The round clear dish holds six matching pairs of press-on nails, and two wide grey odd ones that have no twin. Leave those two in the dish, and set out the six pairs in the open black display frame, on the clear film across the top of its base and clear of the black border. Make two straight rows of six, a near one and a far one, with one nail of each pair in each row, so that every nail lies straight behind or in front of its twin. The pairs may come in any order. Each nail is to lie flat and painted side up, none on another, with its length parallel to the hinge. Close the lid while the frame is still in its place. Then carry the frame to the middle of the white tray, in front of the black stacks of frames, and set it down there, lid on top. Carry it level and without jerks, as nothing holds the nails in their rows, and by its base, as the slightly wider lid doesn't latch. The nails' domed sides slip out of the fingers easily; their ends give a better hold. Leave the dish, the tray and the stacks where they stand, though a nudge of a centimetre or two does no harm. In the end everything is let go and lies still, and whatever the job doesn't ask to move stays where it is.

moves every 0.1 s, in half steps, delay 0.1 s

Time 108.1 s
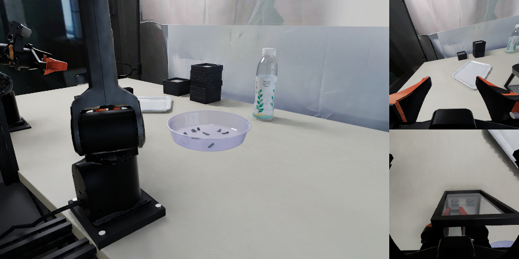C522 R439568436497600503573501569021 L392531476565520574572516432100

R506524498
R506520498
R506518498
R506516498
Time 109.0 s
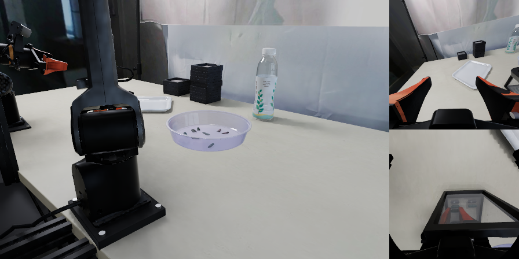C522 R440571436497600502573501569021 L392531476565520574572516432100

hold
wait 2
R500500500497500499507
R500500500497500499507
hold
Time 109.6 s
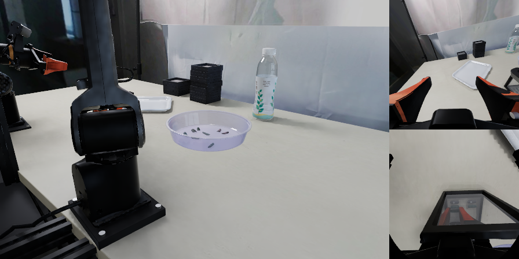C522 R440571436498600502572500569027 L392531476565520574572516432100

hold
hold
hold
R503478492
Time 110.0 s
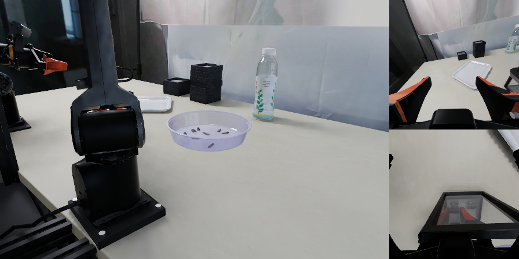C522 R440571437498600502572500569027 L392531476565520574572516432100

R508454488
R518432486500518500500
R524416491503536503500
R544424498505558502500
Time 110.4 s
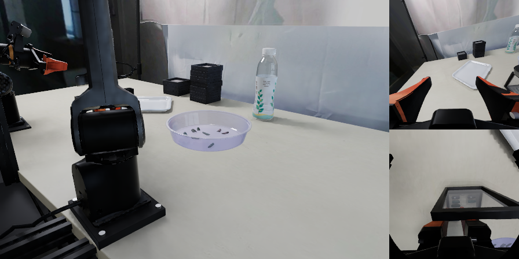C522 R441566434499600500574501567027 L392531476565520574572516432100

R560440500503572503500
R574460502503578501506
R581474503503580501506
R582484503503580501500
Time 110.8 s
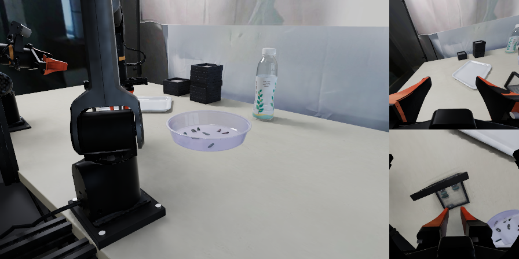C522 R451559435498600501594501535031 L392531476565520574572516432100

R582488501501580502500
R582490503501580502500
R582488503501580502500
R582490503501580502500
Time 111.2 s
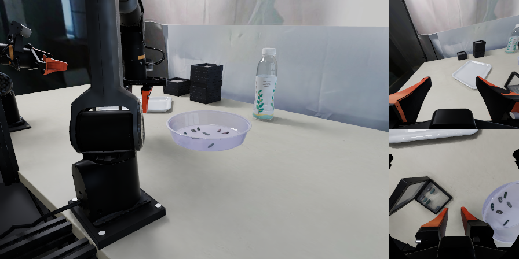C522 R466558435499600501599501485033 L392531476565520574572516432100

R581490503503580501500
R581490505503580501500
R581492505503580501500
R582492507501580502500
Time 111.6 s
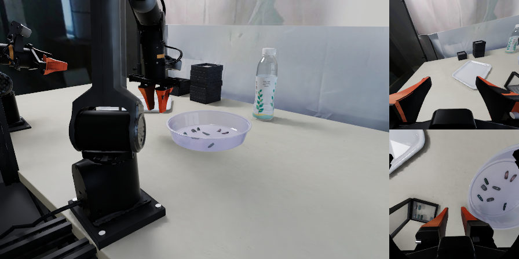C522 R480558435499600502583502444033 L392531476565520574572516432100

R582492507500580500500
R583494504500580500500
R583494504500580500500
R579506504501580502500
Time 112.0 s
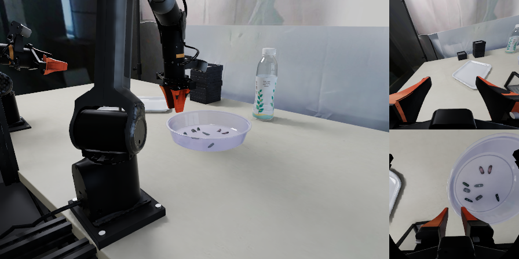C522 R491558436500600501556501417033 L392531476565520574572516432100

R574518504501580502500
R559536503501564502500
R543548505502546499500
R526544507504524499500
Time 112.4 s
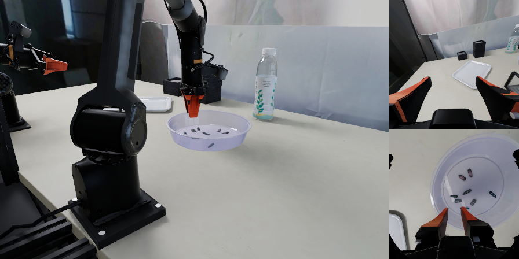C522 R502562435499600499519499402033 L392531476565520574572516432100

R516536509506512498500
R510520505504506499500
R508508503
R507500502
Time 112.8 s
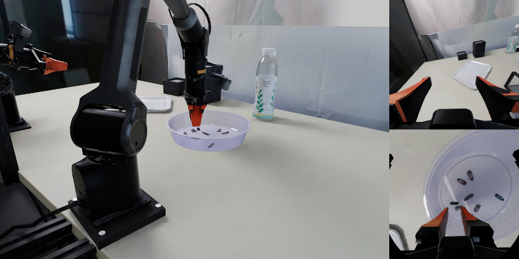C522 R504568436499600499512499401033 L392531476565520574572516432100

R507498502
R507498502
R507498502
R507496502
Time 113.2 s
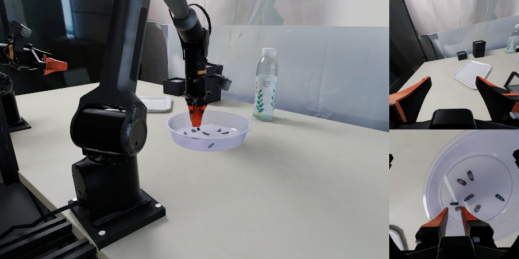C522 R504569436499600499512500401033 L392531476565520574572516432100

R504496500
hold
hold
hold
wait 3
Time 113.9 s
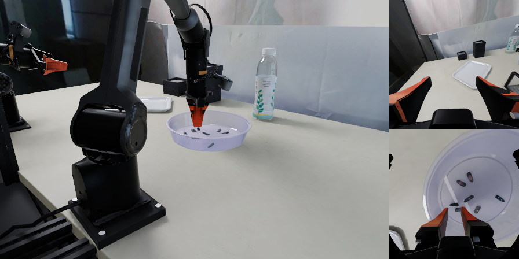C522 R505568436500600500511500401033 L392531476565520574572516432100

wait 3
R505510502
R510522505500498500500
R508526505
R505532502
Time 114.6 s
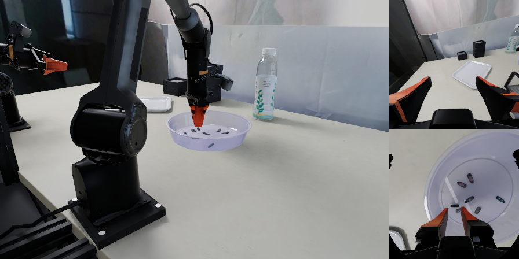C522 R506569436500600501510501401033 L392531476565520574572516432100

R503528501
R500526500
R499522498
R499522498
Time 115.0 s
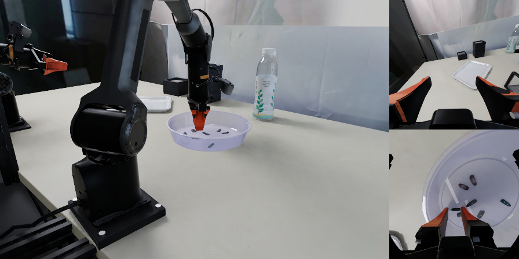C522 R506572437500600502510502401033 L392531476565520574572516432100

R499518496
R499516496
R499512496
R499512496
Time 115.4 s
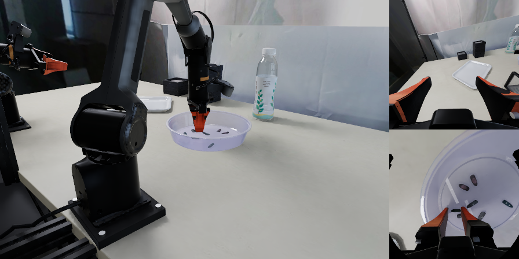C522 R506573437500600502510502401033 L392531476565520574572516432100

R499512496
R499510498
R499506498
R499506498
